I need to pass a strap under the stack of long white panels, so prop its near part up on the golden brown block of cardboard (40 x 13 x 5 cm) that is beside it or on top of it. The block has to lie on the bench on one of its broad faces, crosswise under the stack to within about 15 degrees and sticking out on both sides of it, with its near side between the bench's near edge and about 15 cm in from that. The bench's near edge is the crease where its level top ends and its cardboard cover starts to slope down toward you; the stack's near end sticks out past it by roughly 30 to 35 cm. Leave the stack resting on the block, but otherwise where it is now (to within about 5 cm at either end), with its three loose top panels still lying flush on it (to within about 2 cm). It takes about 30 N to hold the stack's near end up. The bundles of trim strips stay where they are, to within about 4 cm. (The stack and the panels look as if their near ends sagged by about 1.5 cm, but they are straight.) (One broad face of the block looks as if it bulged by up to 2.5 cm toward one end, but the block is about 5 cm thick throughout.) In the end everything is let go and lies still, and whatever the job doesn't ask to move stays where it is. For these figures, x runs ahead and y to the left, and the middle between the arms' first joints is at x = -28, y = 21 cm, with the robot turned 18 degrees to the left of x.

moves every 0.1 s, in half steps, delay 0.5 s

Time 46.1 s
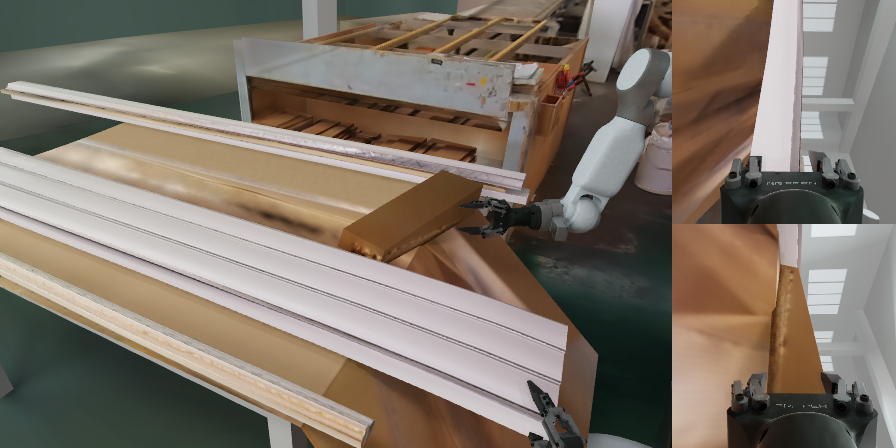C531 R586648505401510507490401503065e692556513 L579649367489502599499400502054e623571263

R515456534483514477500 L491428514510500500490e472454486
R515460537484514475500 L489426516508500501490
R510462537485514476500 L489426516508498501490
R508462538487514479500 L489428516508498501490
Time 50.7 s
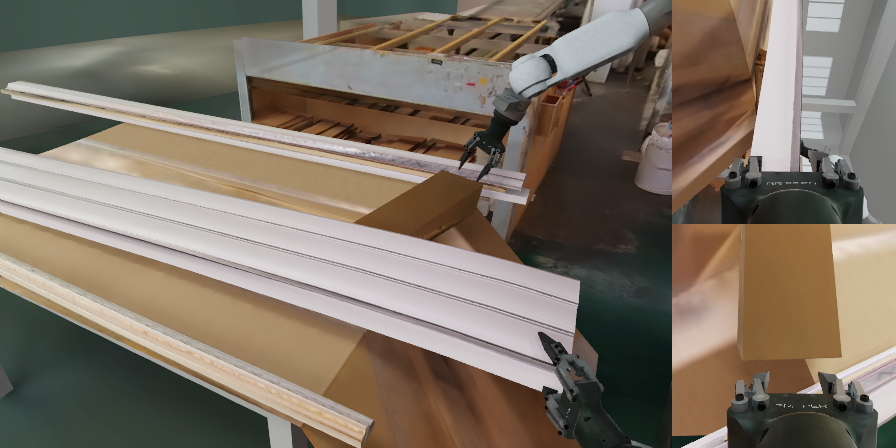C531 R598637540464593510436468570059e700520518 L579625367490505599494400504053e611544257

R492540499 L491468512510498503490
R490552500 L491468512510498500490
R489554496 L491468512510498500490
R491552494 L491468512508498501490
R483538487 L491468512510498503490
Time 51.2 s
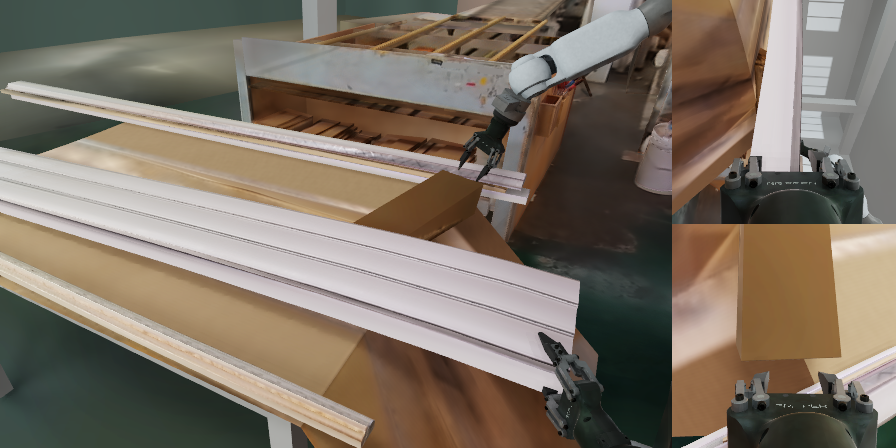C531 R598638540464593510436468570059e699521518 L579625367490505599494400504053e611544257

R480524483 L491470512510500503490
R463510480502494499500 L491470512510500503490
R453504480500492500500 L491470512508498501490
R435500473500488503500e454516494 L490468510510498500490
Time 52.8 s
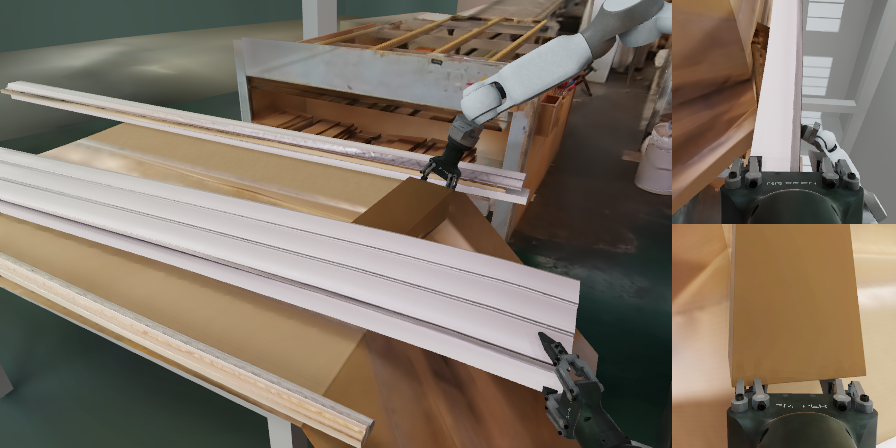C531 R565651529464593505425468557059e666532512 L579625367489505599494400504053e611544257

R449500458500492500500 L490470510510498503490
R448500454498492501500 L490470510508498501490
R448502454498492501500 L490470510508498501490
R454500454498494501500 L491470512510498503490
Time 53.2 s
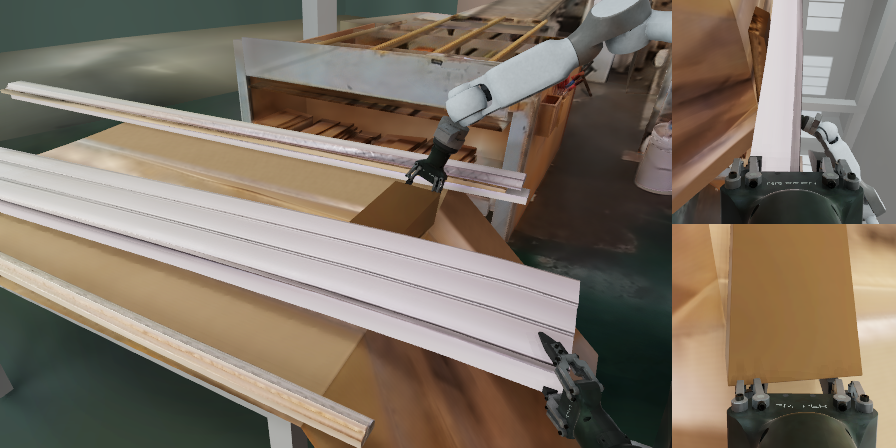C531 R557651525463593503423467554059e659534509 L579625367490505599494400504053e611544257

R453500450497494500500 L491470512511498502490
R450500450500494500500 L491470512510498500490
R458500454e473522477 L490468510508500501490
R460500450498494501500e475524476 L490468510508500501490
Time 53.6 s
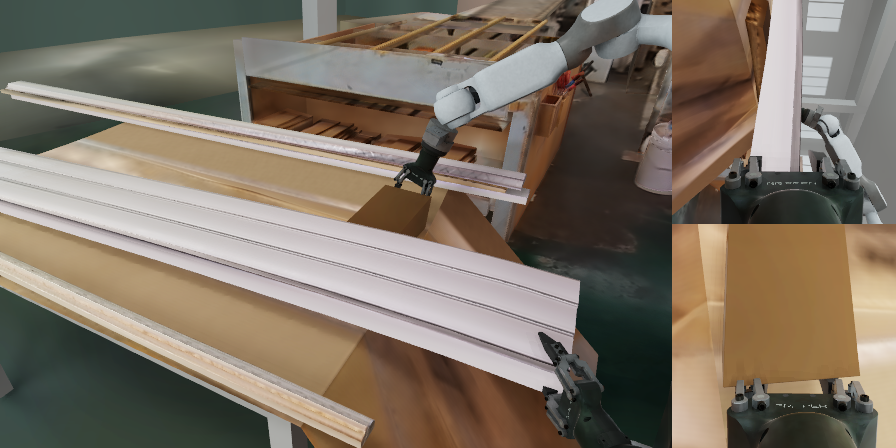C531 R546651516463593501420467550059e650536504 L578625367490505599494400504053e611544257

R456502448 L491468512510498503490
R454500442498494501500 L491468512510498503490
R455500436 L491468512510498503490
R458502439 L491468512510500500490
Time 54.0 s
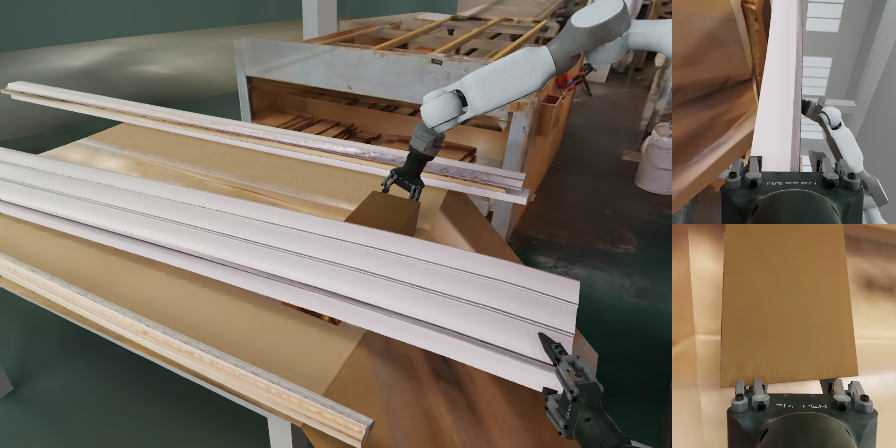C531 R538651509463593500418467547059e644538499 L578625367489505599494400504053e611544257

R463502443500496500500 L491468512510500500490
R465500439 L491468512510498503490
R466500443e476524468 L491468512510498503490
R467500442e480526470 L491468512510498503490
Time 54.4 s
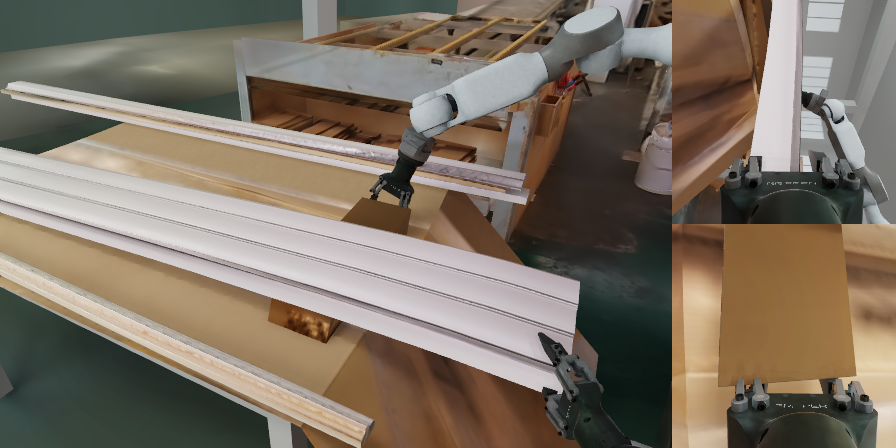C531 R530651500463593500417467545059e638542493 L578625367489505599494400504053e611544257

R472500446 L491468512511498502490
R482500466 L491468512511498502490
R488500474 L491468512508498501490
R497496490 L490472510508500501490
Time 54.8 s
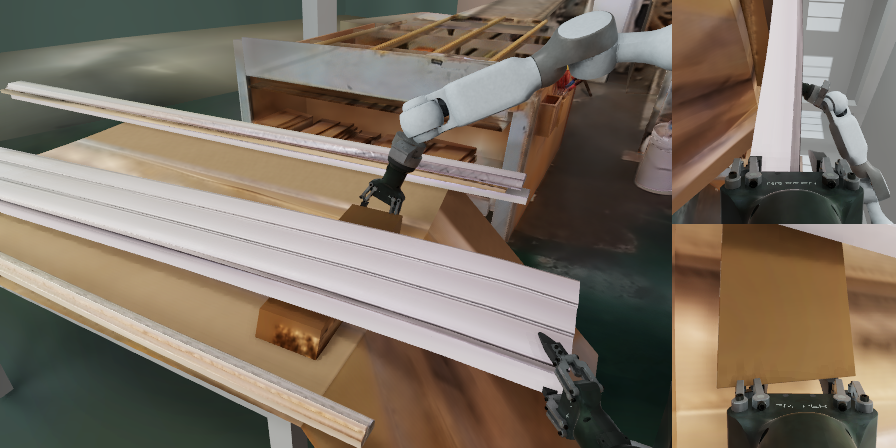C531 R524651492463593500416467544059e633543488 L578625367489505599494400504053e611544257

R503492500 L491476512508500501490
R516474518 L492486509510498503490
R525460534 L493494508508498504490e517526500
R532446536e544474552 L494496505507498502490
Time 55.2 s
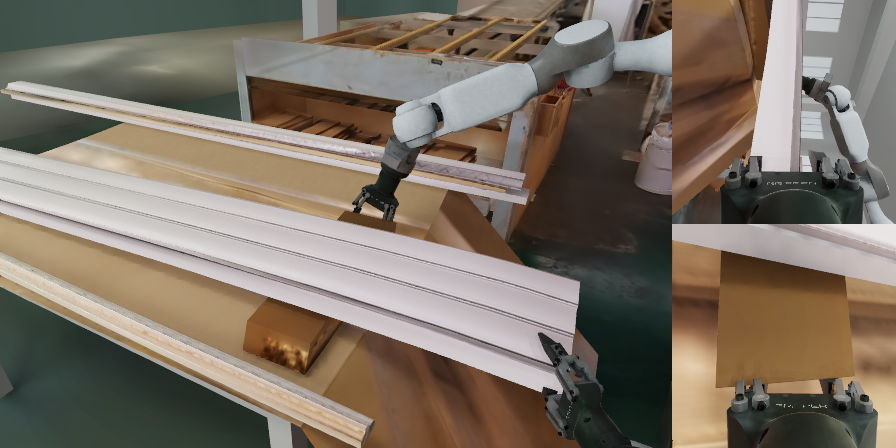C531 R520651486463593499417467544059e631545485 L579625367489505599494400504053e611545257

R534442522e545474551 L494496505506498501490
R525450507 L495496506506498501490
R522456506 L496494505506498501490
R521462505 L496492505506500501490
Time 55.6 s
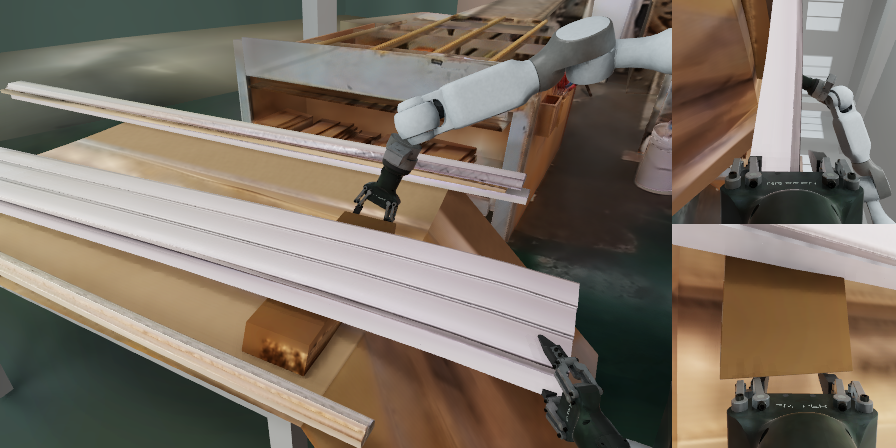C531 R523647489463593499416467544059e634543489 L579627367490504599495400504053e612547257

R516466505 L496492505506500501490
R514472502 L496490505507500500490
R512478503 L498488507506498501490
R510482503 L498490507
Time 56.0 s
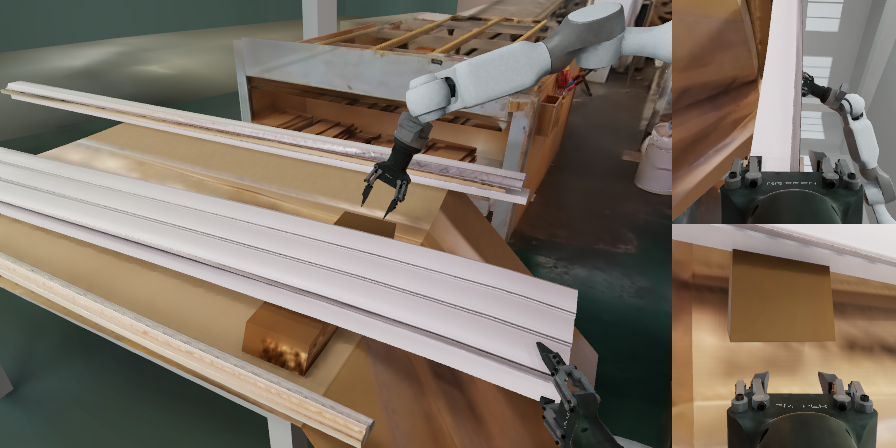C531 R529636493463593499416467544059e641537497 L579630367489505599496400504054e615550257

R508486501 L498492507
R507486500 L499494506
R508486501 L499494506
R507484502 L499496506
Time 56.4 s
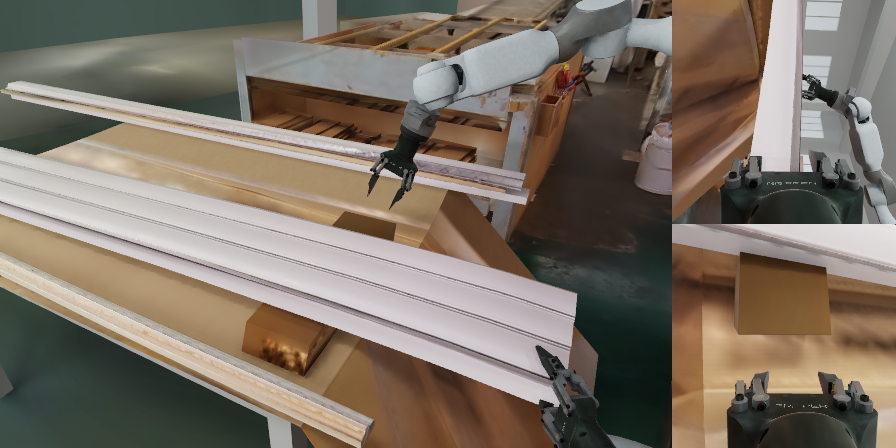C531 R532631494463593499416467544059e644534500 L579631367489504599496400503053e615552257

R507488502 L499498506
R503494500 L499496506
L499496506
L499496506
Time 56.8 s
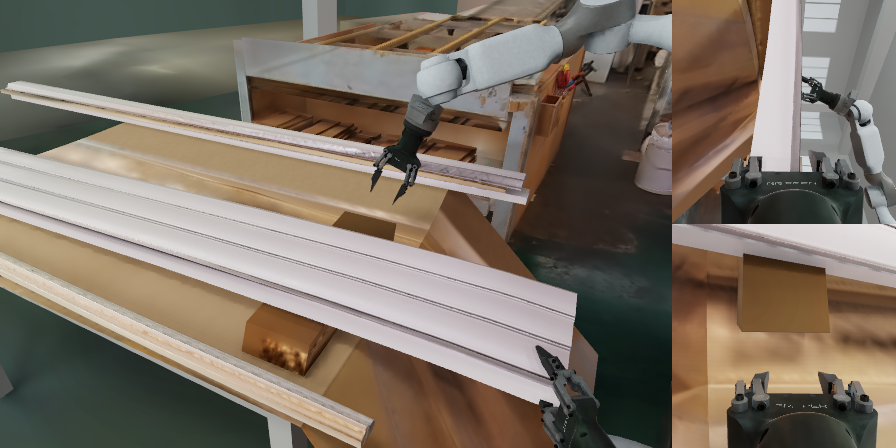C531 R533629494463593499416467544059e646532501 L579631367489503599496400503053e616552257

L499496506
L499496506
L499496506
L499496506
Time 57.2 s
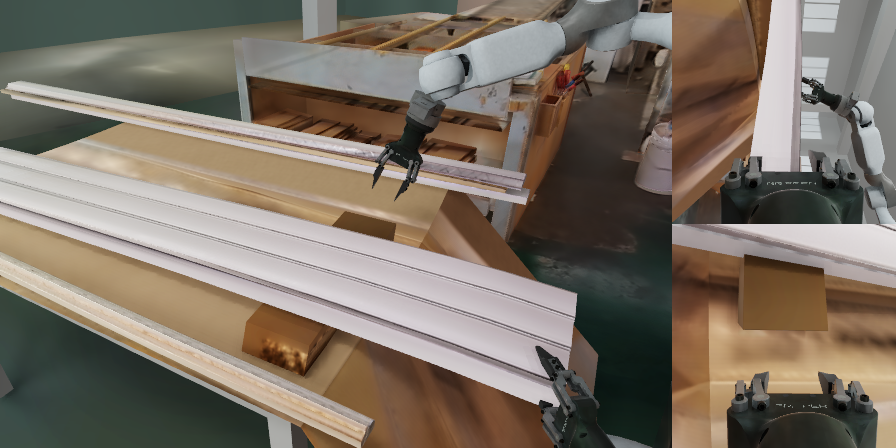C531 R534628494463593499416467544059e647532502 L579631367489503599496400503053e616553257

L499496506
L499496506503500500540
L499496506503500500540
L498500501500500500540
L502504499499500498523
L502502499499500498510
L502502499
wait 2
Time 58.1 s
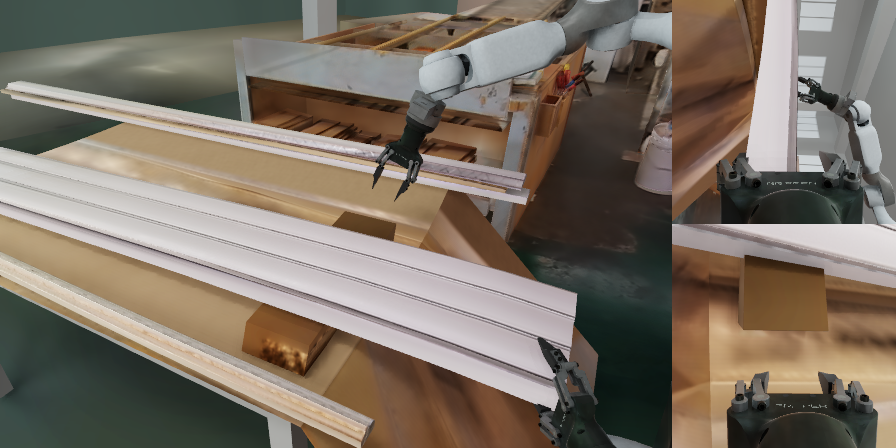C531 R534627494463593499416467544059e647531502 L578630368489502599497400501092e616553258

hold
L500502483
L503502468
L504502445
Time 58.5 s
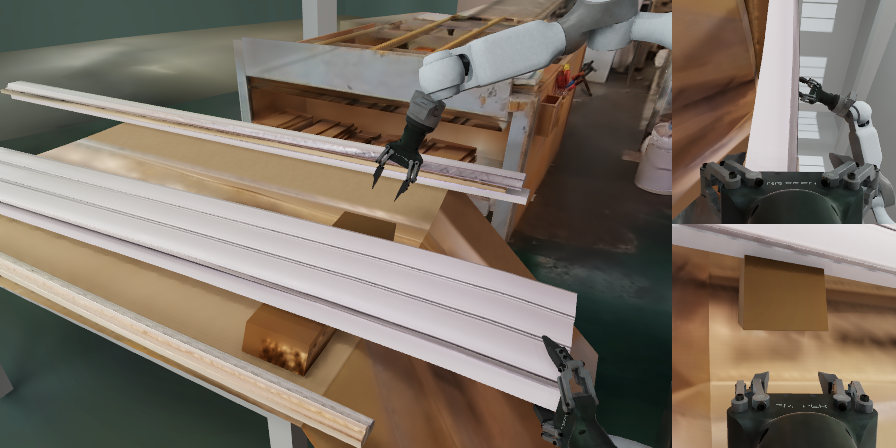C531 R534627494463593499416467544059e647531502 L579630368489502599496400502101e616553257

L505500432
L502502442
L502504452
L502500456e516496495
L502502459e520498493
L499500466
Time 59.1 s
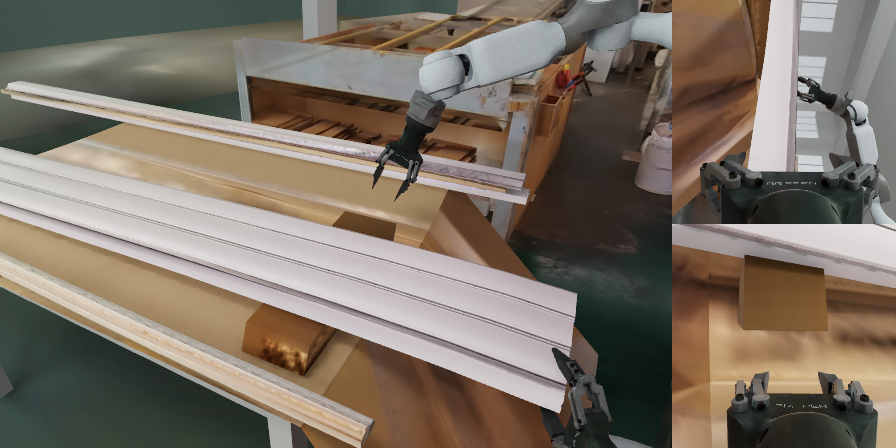C531 R534627494463593499416467544059e647531502 L580630357489502599495400501101e615549257

L500500473
L500500483
L499500486
L499498486
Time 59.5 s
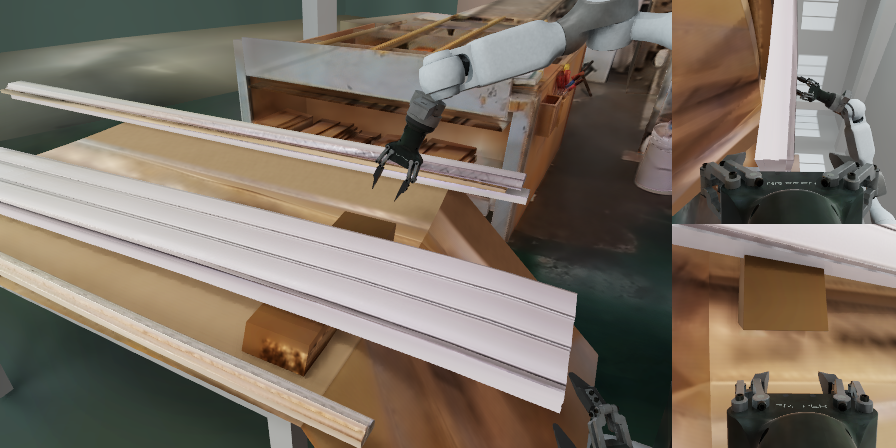C531 R534627494463593499416467544059e647531502 L581631349490502599496400502101e616547256

L500498483e515502497
L500498483e518502497
L497498482
L499500488
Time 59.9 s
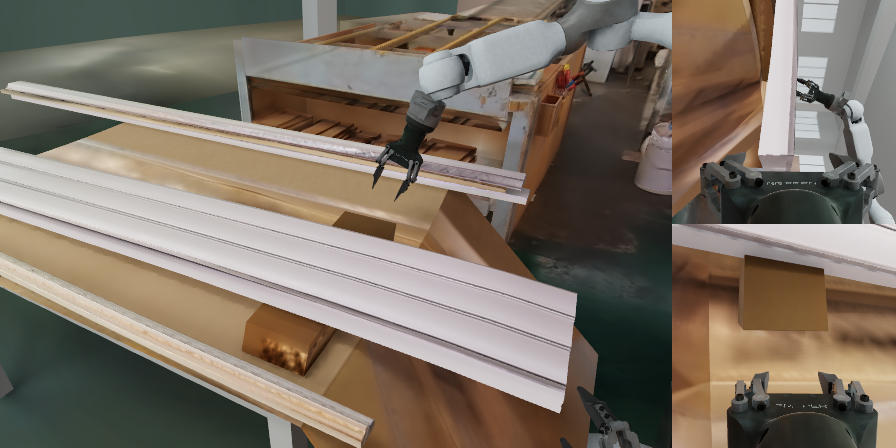C531 R534627494463593499416467544059e647531502 L581631345489502599496400502101e617547255

L498500494
hold
hold
hold
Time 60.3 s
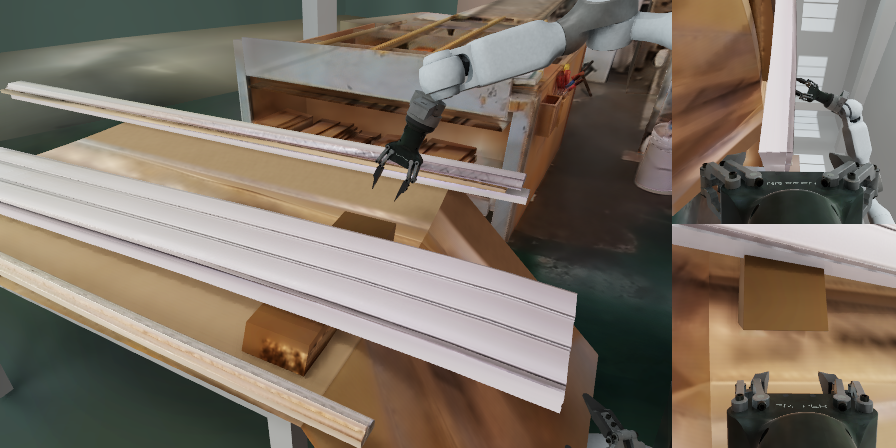C531 R534627494463593499416467544059e647531502 L582631342489502599496400502101e619547255

hold
hold
hold
hold
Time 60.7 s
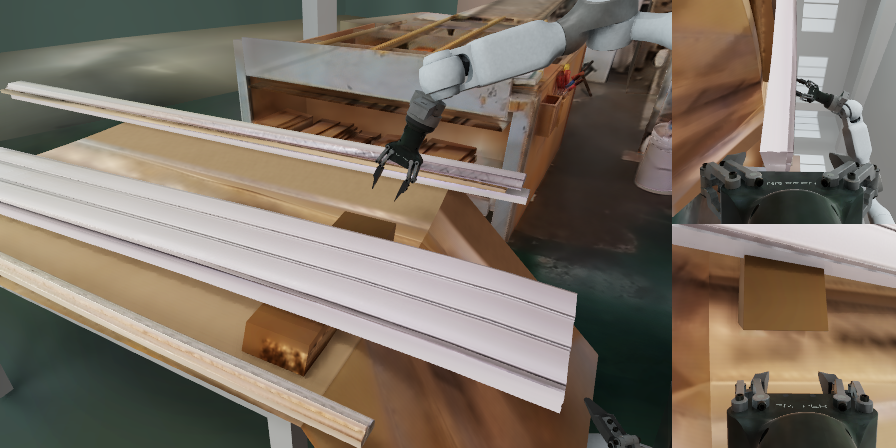C531 R534627494463593499416467544059e647531502 L581631342489502599496400502101e619547255

hold
hold
hold
hold
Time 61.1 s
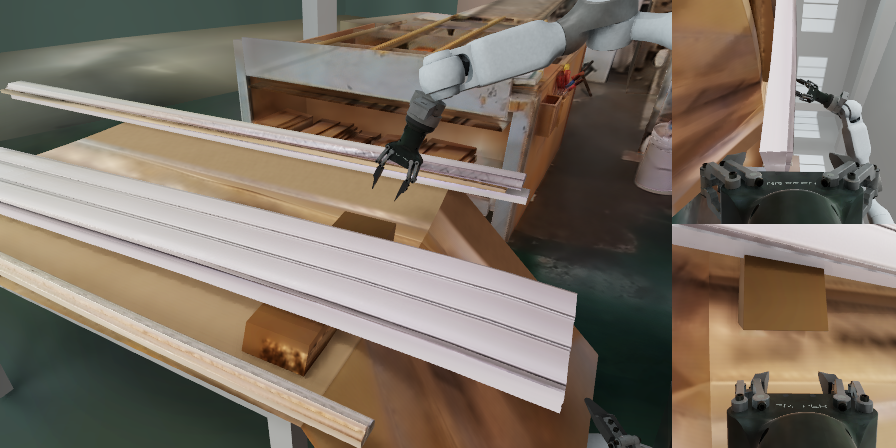C531 R534627494463593499416467544059e647531502 L581631341489502599496400502101e619547255

hold
hold
hold
hold
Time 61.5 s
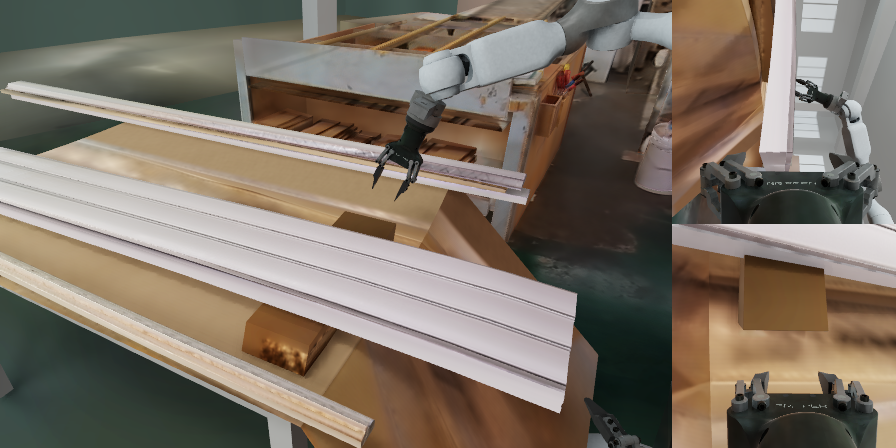C531 R534627494463593499416467544059e647531502 L581631341489502599496400502101e619547255

done
